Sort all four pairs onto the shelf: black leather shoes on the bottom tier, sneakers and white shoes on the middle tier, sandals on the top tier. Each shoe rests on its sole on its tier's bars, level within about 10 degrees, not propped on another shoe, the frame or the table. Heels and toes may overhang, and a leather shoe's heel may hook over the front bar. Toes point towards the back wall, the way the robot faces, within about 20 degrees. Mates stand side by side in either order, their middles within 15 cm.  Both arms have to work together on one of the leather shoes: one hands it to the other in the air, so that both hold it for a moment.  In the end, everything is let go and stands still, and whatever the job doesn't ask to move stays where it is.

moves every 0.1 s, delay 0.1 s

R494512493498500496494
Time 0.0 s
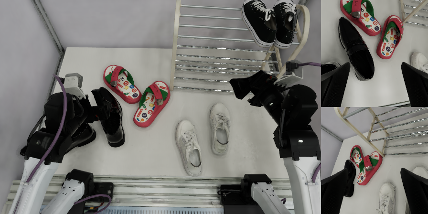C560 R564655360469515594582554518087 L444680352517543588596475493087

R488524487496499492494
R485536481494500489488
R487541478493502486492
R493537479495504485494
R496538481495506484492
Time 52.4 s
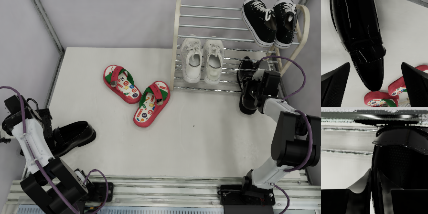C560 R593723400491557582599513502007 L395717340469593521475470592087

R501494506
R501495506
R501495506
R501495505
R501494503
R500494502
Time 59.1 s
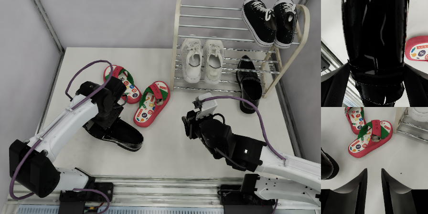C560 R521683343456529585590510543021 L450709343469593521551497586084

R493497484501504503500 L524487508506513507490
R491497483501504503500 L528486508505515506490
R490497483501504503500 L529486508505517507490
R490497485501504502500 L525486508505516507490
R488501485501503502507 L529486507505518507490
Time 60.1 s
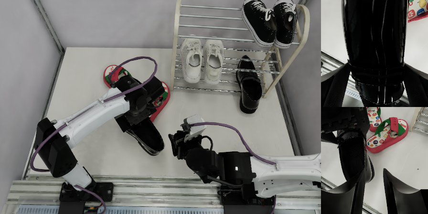C560 R510683327451523584587512547028 L476703346476591534581499559084

R494507496501503502500 L513488506506511506490
R495507497501503501500 L509489505506509505490
R496509498501503501500 L506490505505508505490
R496511498501503500500 L504490506506507505490
R496512498 L504490505506506505490
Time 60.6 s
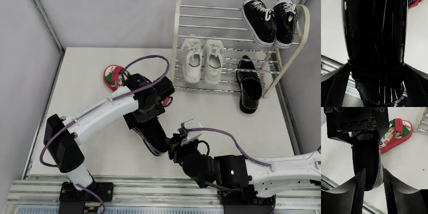C560 R507683324450520584587514548028 L483702347479591536587501549084

R497513497 L505490505506506504490
R497513497 L505490505506506504490
R499513498 L503490505506505504490
R500511500 L500491505506504504490
R502510502 L497492504506502504490
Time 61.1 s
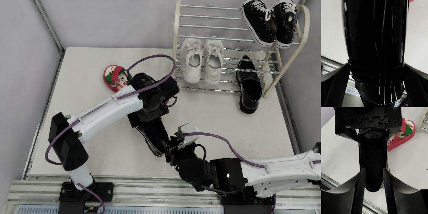C560 R505684322450519584587514548028 L486701348480590538590502544084

R503509502 L496492504506502503490
R503509502 L496492505506501503490
R503510502 L496492505506501503490
R502509502 L496492504505501502490
R501507501 L497493504504501502490
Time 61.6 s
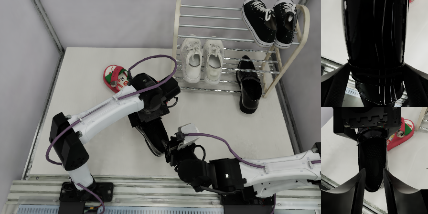C560 R505685323452519585587514546028 L485701348479589539590503542084

R501503500 L497495502503500501490
L498496501
L499497500
L500498499
L500498499
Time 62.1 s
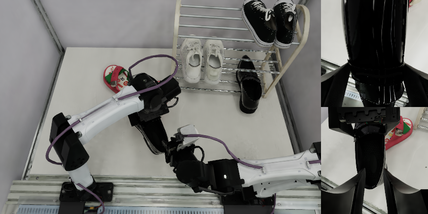C560 R505687323453520586588513545028 L485700349477588542591504542084

hold
hold
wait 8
R499506512500503497500
R498513523500507493500
R495520532500511490500
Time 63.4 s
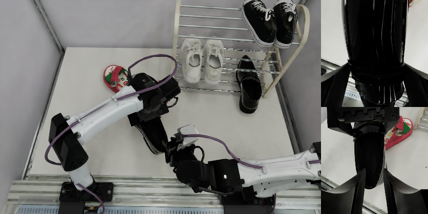C560 R505687324454520586589513545028 L485699349477588543591503542084

R492521533500511490500
R490513528500509493500
R491505523500507496500
R492500519500506498500
R492500517500505498500
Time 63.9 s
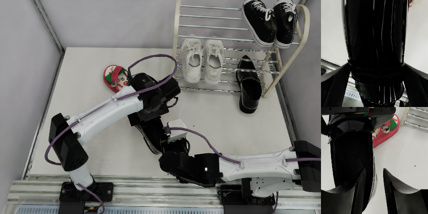C560 R505697333468526591594500533028 L485699349477588543591503542084

R493501515500505498500
R495499512500504499500
R495499510500503499500
R496499510500503499500
R496501511500503498500
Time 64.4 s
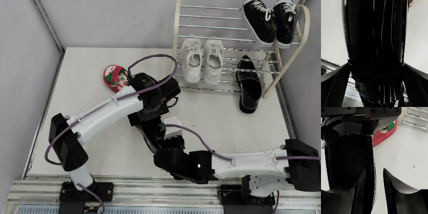C560 R503699336472527592595497530028 L485699349477588543591503542084

R496503512500504498500
R497502511500503498500
R497500509
R497497508
R497496507
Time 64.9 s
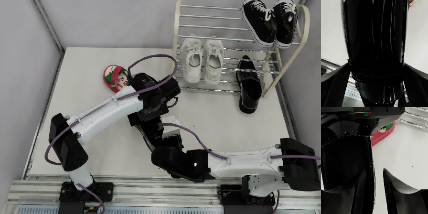C560 R503701338474528592596494529028 L485699349477588542591503542084

R497496506
R497496506
R497496505
R498497503500501500472
R499499502500500500472
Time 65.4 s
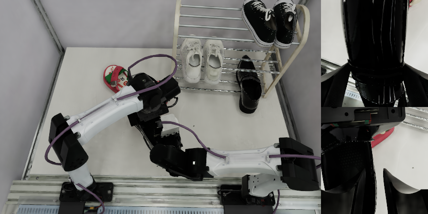C560 R502700339475528593596495527022 L485699349477588542591503542084

R500500500500500499483
R501501501500501500494
R501501501500501500494
R501501500500501500494
hold
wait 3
